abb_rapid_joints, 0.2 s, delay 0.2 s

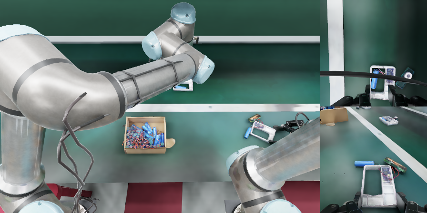R joints 16 -78 136 -109 -60 32, 317 -449 19, 34 66 -67, 89 -46 0, 63. L joints 45 -57 86 -119 -94 -315, 562 -88 84, -4 -6 -100, 100 0 -4, 33. Camera -2 5 869, 47 -1 -88, 0 -100 0
T_ROB_R: MoveAbsJ [15.6,-77.8,136.5,-109.3,-59.9,31.6], vmax, fine, tool0;
T_ROB_R: g_MoveTo 63.0;
T_ROB_L: MoveAbsJ [45.4,-57.3,86.0,-119.4,-94.1,-314.7], vmax, fine, tool0;
T_ROB_L: g_MoveTo 33.5;

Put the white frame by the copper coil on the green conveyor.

T_ROB_R: MoveAbsJ [15.6,-84.5,134.3,-100.4,-59.9,31.6], vmax, fine, tool0;
T_ROB_R: g_MoveTo 50.5;
T_ROB_L: g_MoveTo 33.9;
